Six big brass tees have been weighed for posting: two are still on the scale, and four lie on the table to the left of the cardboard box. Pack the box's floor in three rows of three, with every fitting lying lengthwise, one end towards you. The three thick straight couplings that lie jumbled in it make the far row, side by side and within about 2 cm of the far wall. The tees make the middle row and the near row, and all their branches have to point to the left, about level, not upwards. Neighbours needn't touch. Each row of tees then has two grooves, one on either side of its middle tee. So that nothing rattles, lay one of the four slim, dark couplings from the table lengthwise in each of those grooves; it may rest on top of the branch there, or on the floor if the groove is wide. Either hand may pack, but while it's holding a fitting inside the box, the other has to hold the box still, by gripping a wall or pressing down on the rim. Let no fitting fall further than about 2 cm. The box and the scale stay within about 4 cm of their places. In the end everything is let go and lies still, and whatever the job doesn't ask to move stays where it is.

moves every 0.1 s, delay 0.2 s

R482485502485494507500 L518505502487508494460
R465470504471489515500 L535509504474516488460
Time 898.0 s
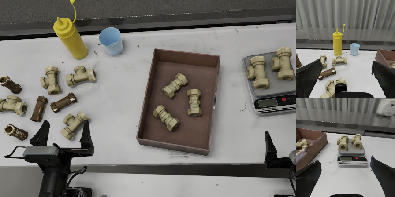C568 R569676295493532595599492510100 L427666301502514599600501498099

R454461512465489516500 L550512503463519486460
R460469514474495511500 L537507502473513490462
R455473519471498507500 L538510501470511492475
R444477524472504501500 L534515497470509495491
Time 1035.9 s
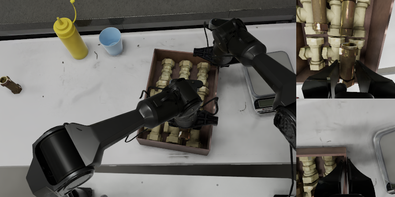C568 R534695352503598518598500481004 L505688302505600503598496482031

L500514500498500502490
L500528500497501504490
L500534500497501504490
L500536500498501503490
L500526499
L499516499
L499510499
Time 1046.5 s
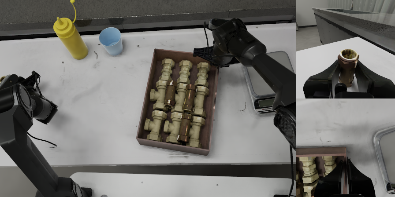C568 R534695352503598518598500481004 L357698347422528555557500582028

L496435489502498501490
L508450490503502497490
L521467494504506492490
L545484511503515487490
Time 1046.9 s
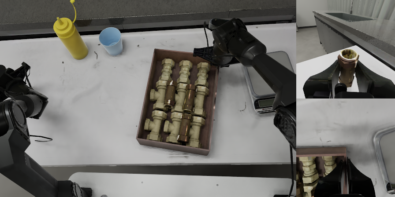C568 R534695352503598518598500481004 L357681346422527556557498582028

L564493527502522483490
L578499536501527482490
L584502538499529483490
L586503532497528484490
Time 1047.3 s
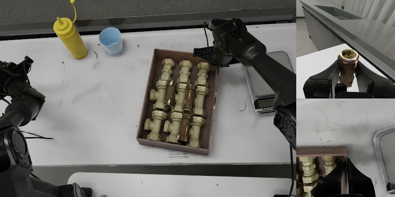C568 R534695352503598518598500481004 L371674348435536567567485572028

L587502528495527485490
L588500522494527486490
L589500517493526486490
L590501508491526487490
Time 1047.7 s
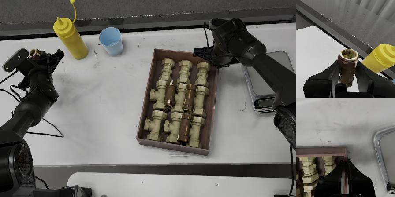C568 R534695352503598518598500481004 L400675357467549581583474550028

L591502501490526488490
L590502492488525490490
L588503486486525491490
L585503477484525492490
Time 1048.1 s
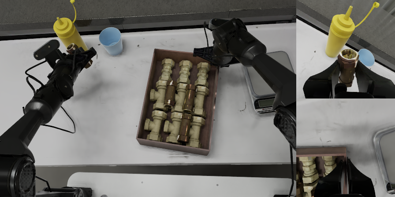C568 R534695352503598518598500481004 L429676358498560580590466528028

L584504470482525493490
L581504460480524496490
L578504452479524498490
L570504443478523501490
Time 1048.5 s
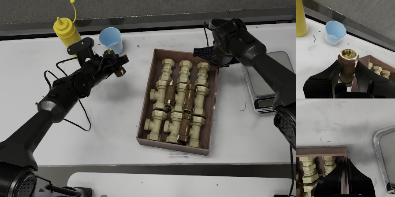C568 R534695352503598518598500481004 L457676349524571566592462507028

L565505436476523504490
L556504428474523509490
L548503422473522513490
L534504423472518520490
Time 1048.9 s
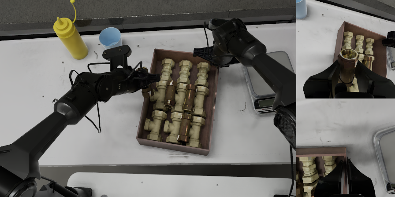C568 R534695352503598518598500481004 L480676331537583541593464489028

L522505426472515527490
L506516458476506525490
L494526487481498521490
L489541499485495517490
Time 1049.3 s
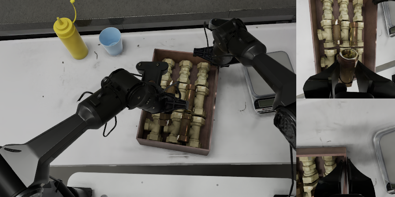C568 R534695352503598518598500481004 L494674308524596512594480473028

L488550496487496515490
L489539491489498511490
L490524490491498508490
L490513488492499507490
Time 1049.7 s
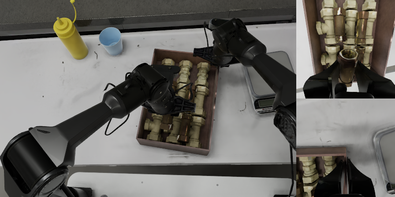C568 R534695352503598518598500481004 L493685311512599505597489478028

L489509488492499506490
L489508487492499506490
L489508487493499506490
L490507488493499506490
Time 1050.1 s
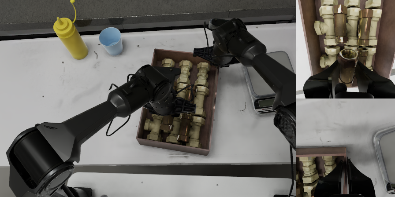C568 R534695352503598518598500481004 L493686311511599504597490478028

L491505490494499505490
L493504492496499503490
L497501496
L498500498
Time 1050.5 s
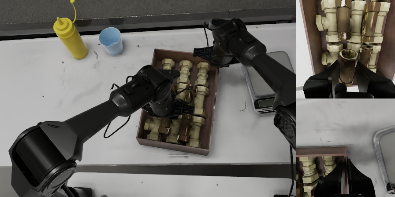C568 R534695352503598518598500481004 L491688309507600500598493479028

hold
hold
hold
hold
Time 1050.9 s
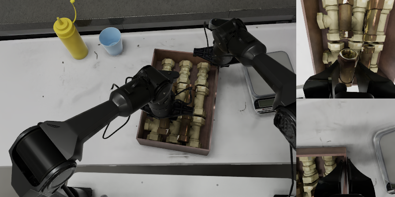C568 R534695352503598518598500481004 L491688308507600499598493480028

hold
L500512499497500503490
L500526499494501506490
L500531499493501507490
L501530500494501506490
L503516501497501503490
L504507502
